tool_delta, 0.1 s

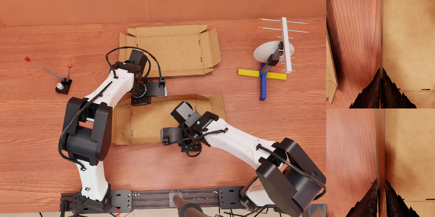R 61 848 165, -25 97 0, -5 -1 100, 11. L -74 848 331, 24 97 2, 6 1 -100, 3. Camera 885, -1 95 33, 100 1 0

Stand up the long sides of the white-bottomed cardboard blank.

R501503501499500500506 L499504511497501500497
